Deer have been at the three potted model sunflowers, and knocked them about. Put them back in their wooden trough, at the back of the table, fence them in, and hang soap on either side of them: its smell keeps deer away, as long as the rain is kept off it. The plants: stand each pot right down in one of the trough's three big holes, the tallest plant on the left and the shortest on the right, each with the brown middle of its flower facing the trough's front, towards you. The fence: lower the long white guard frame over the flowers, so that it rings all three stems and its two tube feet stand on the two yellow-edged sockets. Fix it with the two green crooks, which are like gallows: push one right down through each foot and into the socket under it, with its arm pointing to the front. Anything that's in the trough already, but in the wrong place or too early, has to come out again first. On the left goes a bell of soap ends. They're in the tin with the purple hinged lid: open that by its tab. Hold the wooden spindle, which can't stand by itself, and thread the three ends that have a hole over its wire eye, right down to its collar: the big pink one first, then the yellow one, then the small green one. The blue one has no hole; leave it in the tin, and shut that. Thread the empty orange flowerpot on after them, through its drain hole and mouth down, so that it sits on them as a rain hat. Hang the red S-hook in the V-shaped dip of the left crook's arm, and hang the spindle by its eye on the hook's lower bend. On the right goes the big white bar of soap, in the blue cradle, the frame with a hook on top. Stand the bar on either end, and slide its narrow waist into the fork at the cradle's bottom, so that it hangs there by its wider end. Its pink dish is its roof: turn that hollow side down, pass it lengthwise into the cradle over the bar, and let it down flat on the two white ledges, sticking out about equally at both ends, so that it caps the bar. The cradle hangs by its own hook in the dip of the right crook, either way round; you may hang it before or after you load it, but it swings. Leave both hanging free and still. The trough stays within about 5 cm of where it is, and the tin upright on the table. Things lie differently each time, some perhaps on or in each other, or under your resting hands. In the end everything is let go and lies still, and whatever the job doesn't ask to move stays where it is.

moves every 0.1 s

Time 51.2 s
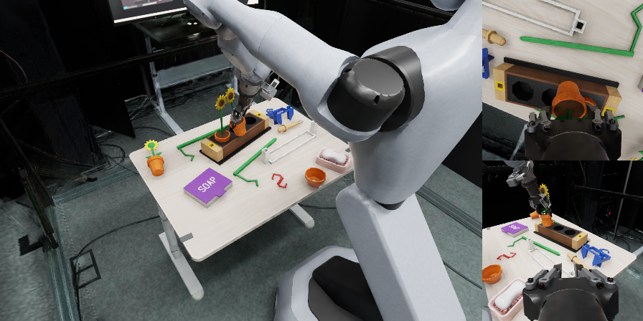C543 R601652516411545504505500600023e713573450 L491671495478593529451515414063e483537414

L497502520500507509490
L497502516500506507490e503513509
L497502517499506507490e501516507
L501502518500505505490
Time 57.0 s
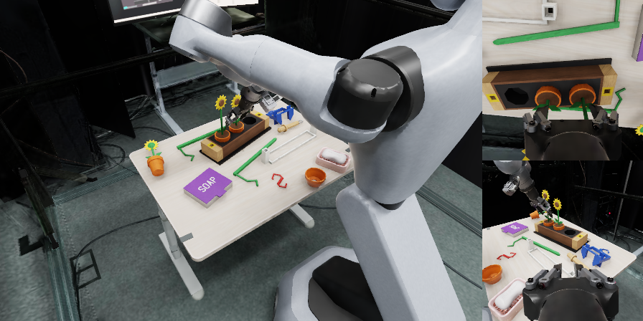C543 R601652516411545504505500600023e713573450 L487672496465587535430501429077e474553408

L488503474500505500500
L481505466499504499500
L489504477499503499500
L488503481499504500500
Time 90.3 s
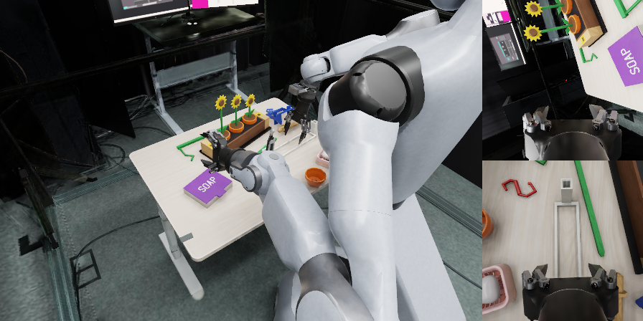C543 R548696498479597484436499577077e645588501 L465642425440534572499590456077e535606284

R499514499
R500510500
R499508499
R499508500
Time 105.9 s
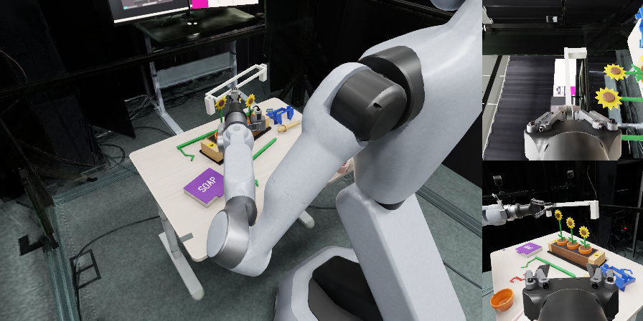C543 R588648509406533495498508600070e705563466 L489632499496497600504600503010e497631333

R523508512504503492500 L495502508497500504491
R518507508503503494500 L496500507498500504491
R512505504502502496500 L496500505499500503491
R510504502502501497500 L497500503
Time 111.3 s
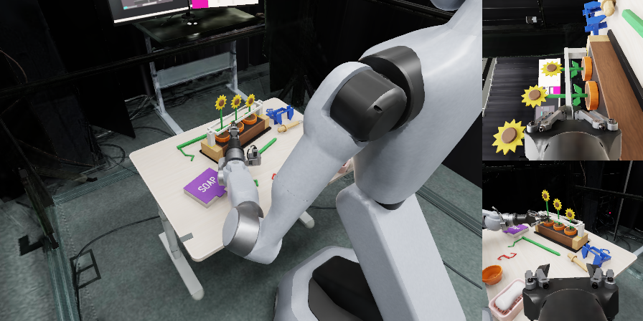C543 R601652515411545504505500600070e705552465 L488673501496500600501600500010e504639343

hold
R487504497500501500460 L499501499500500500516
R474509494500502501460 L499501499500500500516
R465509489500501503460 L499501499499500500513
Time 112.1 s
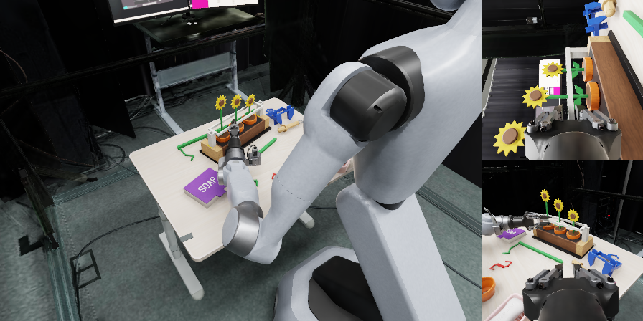C543 R584659511410543507508500600018e705566466 L488672501496500600501600500024e504639343

R470508495500502502500 L499502486
R464508490500502503500 L499502482
R475504493 L499500487
R475502492499501501500 L498499482499499497500
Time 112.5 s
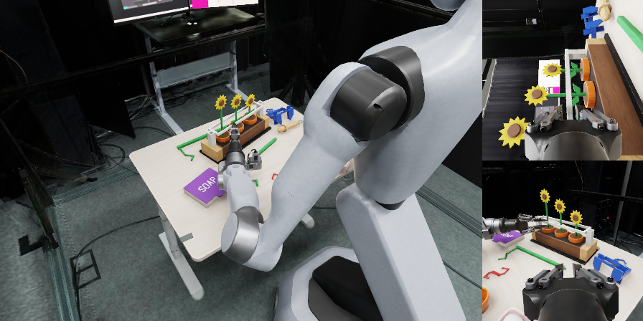C543 R573662508409541509510500599018e704578466 L488673496496500600501600500024e503637338

R470504492498502500500 L497498475499499495500
R464503487498502501500 L497500470498499495500
R475501491 L499500479498499497500
R476499488497502499500e494524496 L497497484497499494500
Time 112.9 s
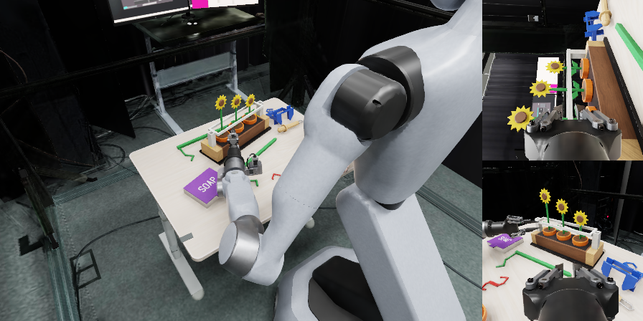C543 R561665504410542512514502599018e701589466 L487672486495503600509600497024e503633329

R471499487496503497500e492528496 L494495484496498490500
R465494481495503498500 L493494481496498490500
R476495488497502499500 L497496487498499493500
R476492486496502498500 L496496487497499493500
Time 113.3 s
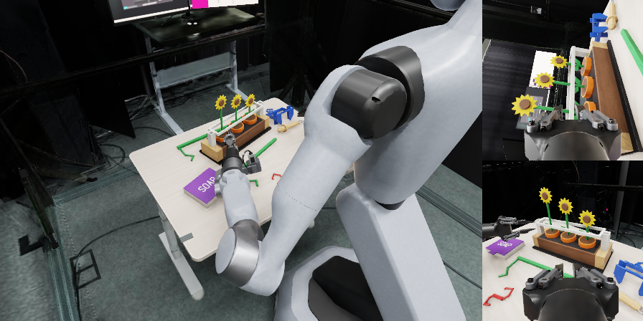C543 R550665499413547513519507598018e697599466 L485670480493509599522597493024e502630322

R473494484493503495500 L495496484496499490500
R466487478493503496500 L493493481496499489500
R477490486496502497500 L496496487497499493500
R477488483494501497500 L496496487497499493500
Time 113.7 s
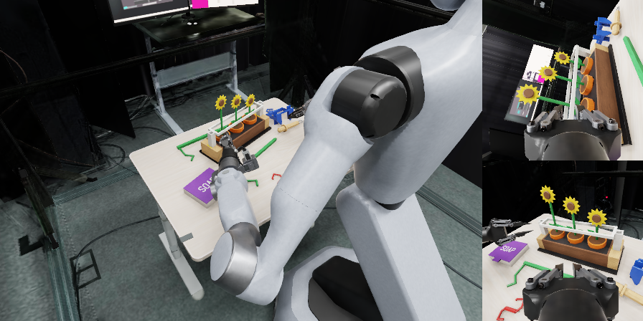C543 R540662492417555512524515596018e690608467 L483668474493514599535593489024e500625316

R475489483492504494500 L495497484496498490500
R469482477492504494500 L493494481496498490500
R479486485495502497500 L496496487497499493500
R479484485495501497500e475503519 L495496487497499493500
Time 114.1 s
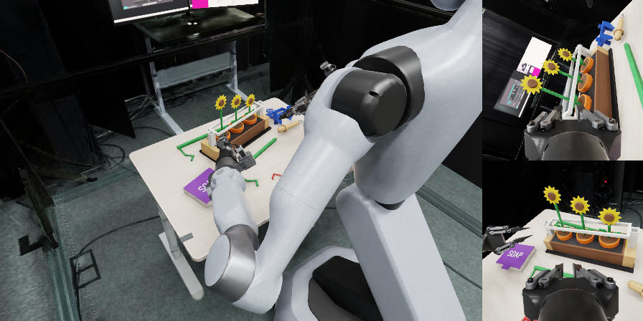C543 R531658485423563511531522592018e678617470 L481666469493520598547587485024e499619311

R478487483492503493500e465490536 L494496483496499489500
R472481477492502493500 L493494481495499489500
R474483478492503492500 L494493480495498489500
R474482477491503492500e450497526 L494493480495498488500
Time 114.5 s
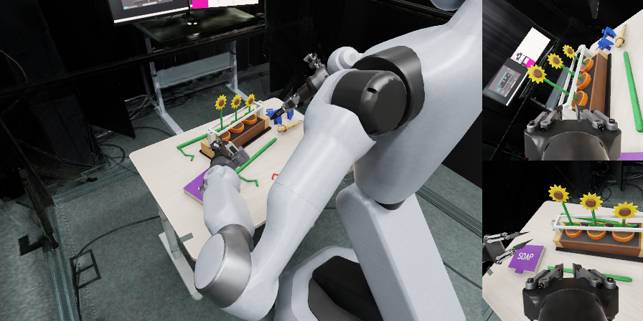C543 R522653476432573505539531587018e662615483 L479664461495527596563576481024e496611305

R476484480492503493500 L494495481495499489500
R475486480493504493500 L493495482496499490500
R474489477493505492500e447489519 L494495481496499489500
R472489476493505493500e447481520 L494495481495498489500
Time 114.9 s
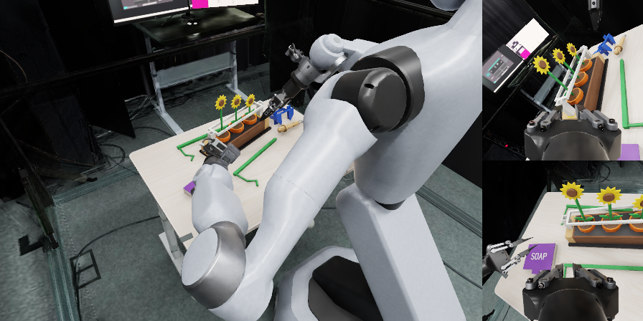C543 R512648467440580500549536579018e641614490 L476661454498534594575563479024e493601301

R483493488497503495500 L496496488497499494500
R484500485498503496500 L497497488497500494500
R480506479498505495500e462491504 L496497483496499490500
R476507470498505495500e454488503 L493494482495498489500
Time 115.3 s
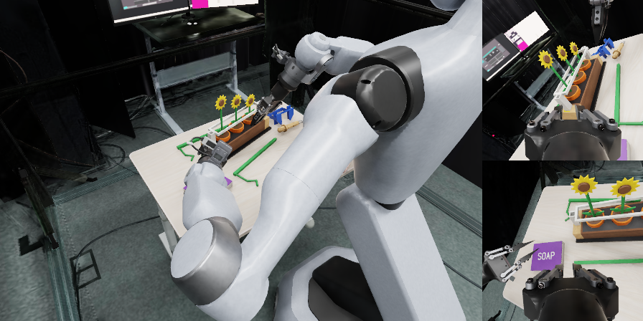C543 R504648459446584501557535574018e626610492 L474659448501538592583551477024e491593298

R485505485500503496500 L496497488497499493500
R491515487504502499500 L495496487497499494500
R492526489509504501500e484505494 L495496482496499490500
R494534477509503501500e480507491 L493494481495499489500
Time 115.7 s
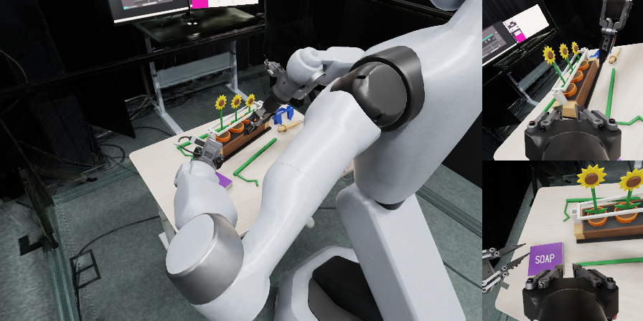C543 R500654455447584510561530573018e617610491 L473658443505542591588540477024e491587295

R497520485506501501500 L494497488497499494500
R501522490507500502500 L492497487497498493500
R501528495512501504500 L494496481495498488500
R505533487511500503500e495511491 L490495481495498489500
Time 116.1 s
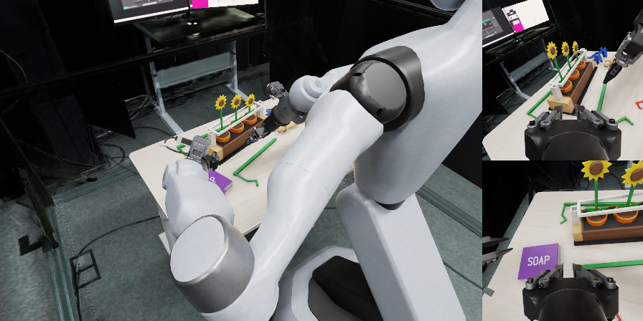C543 R499665451443579525562521576018e614615487 L471655436511547588594524476024e494584292

R505533489511501503500e495512490 L490494481496498489500
R504535493513501504500 L490494478495497488500
R505534492511500503500 L490495481495497490500
R505531494510500502500 L492496486497498493500
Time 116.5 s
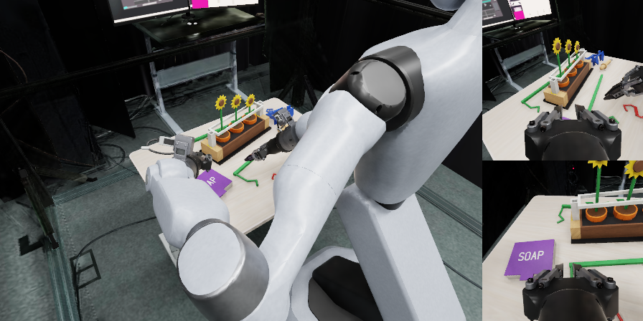C543 R500676448439570537562512578018e612619483 L469653429515550585597509477024e497584290

R503527496509501502500 L494498489498499494500
R504526495508501502500e504522480 L495499491498499495500
R503521497507501502500e508523480 L495499493498499496500
R504517496504501500500 L497499494499499497500
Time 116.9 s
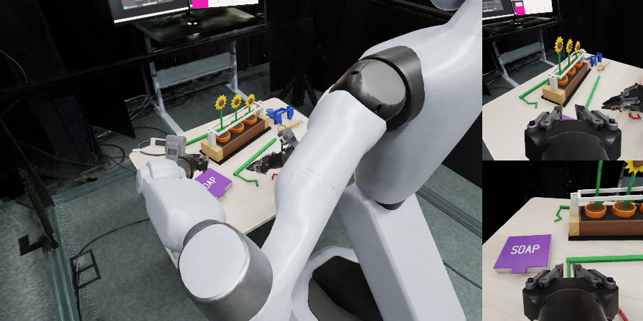C543 R501685447437562546562505578018e613627476 L467652426518551584598501478024e497583289

R501511498503500500500 L498500496
R500509499503500501500 L499501498
R500510499503501501500e508514486
R500509498503500501500e511516484
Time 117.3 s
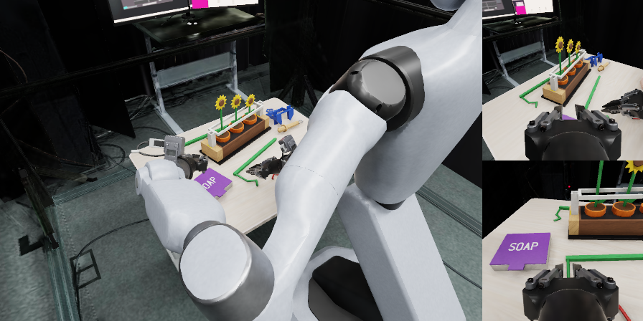C543 R501689446436559550563502578018e614631472 L467652426518551584598500479024e498583289

R501509498
R501507501502501500500
R500506501503501501500e507510488
R500506498e509512487
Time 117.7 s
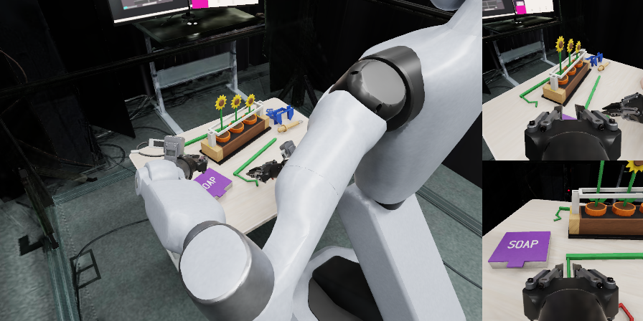C543 R501691446435556552563501578018e616635468 L467652425518551584598500479024e498583289

R502506500
R500502503
hold
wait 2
R495510505
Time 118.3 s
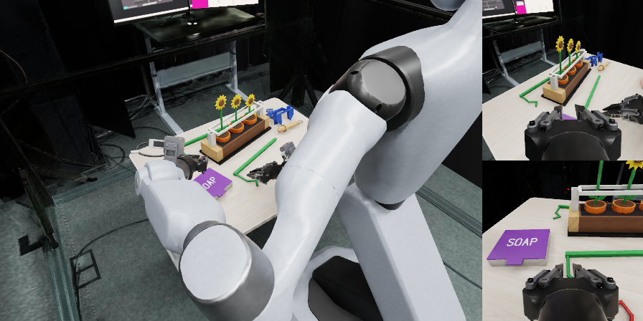C543 R501692446436557552563501578018e618636467 L467652425518551584598500479024e498583289

R491517508
R494514507
R495511506e505508489
R494511505e506509487
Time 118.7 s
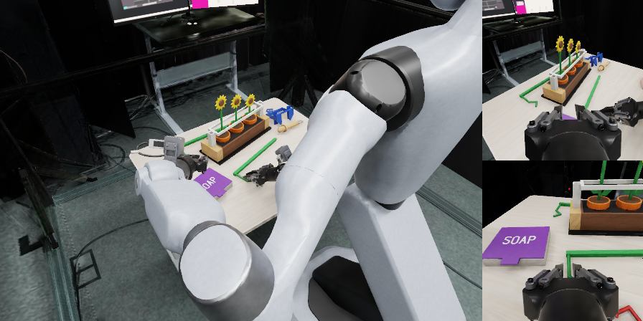C543 R498698449435556552563500578018e618637465 L467652425518551584598500479024e498583289

R496513506
R495509505
R496505503
R497504503
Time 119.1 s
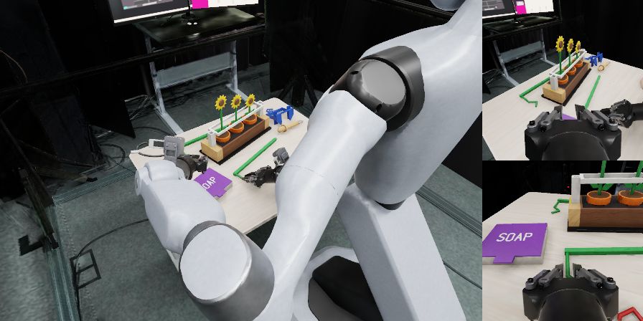C543 R497701450436557552563500578018e618639463 L467652425518551584598500479024e498583289

R496504503e502504494
R495504503e502504493
R496505503
R496503504
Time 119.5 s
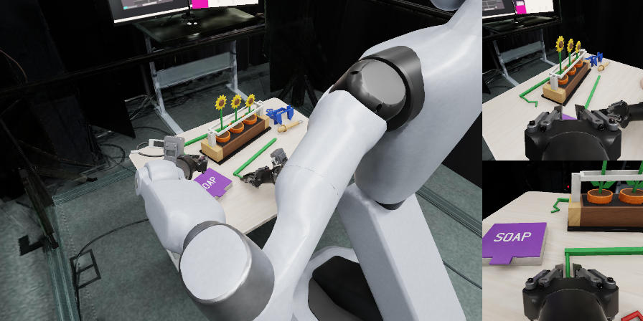C543 R495703451436556552563500578018e618640461 L467652425518551584598500479024e498583289

R497502502
R499501501
hold
hold
hold
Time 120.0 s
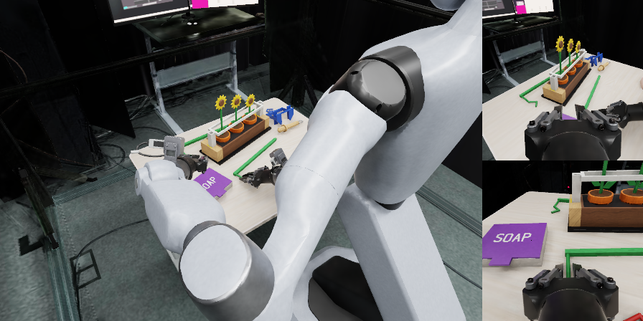C543 R495703452436556552563500578017e618640461 L467652425518551584598500479024e498583289

R500501501500500500482
R500501501500500500482
R500500501500500499491
R500500501500500499493
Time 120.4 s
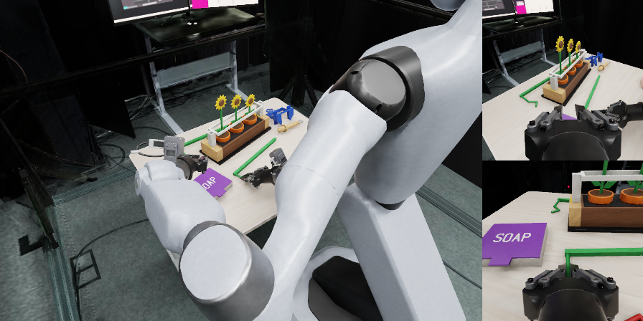C543 R495703452436556552563500578008e618640461 L467652425518551584598500479024e498583289

R500500500500500500493
R500500500500500500493
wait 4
R500491500
R500482500
